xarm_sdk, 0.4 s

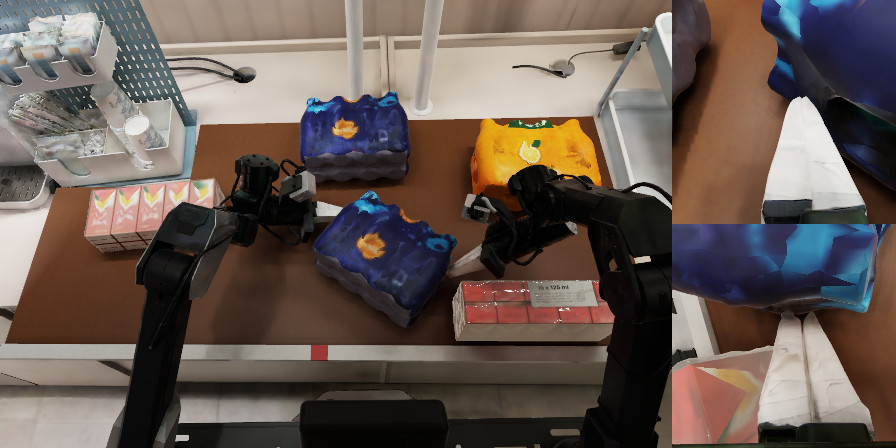R 319 -163 87, -9 72 -69, 82 -34 -46, 0. L 447 30 79, 6 -95 -30, -100 -7 0, 0. Camera -23 3 908, 47 4 -88, -1 -100 -6
right.set_servo_cartesian([318.5, -162.7, 87.1, -146.4, -33.9, 47.4])
right.set_gripper_position(0)
left.set_servo_cartesian([446.5, 29.6, 79.3, 179.5, -72.6, -85.6])
left.set_gripper_position(0)

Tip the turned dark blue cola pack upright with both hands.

right.set_servo_cartesian([346.8, -130.8, 100.9, -143.6, -42.9, 44.3])
left.set_servo_cartesian([427.0, 20.8, 83.4, 174.4, -68.2, -86.8])
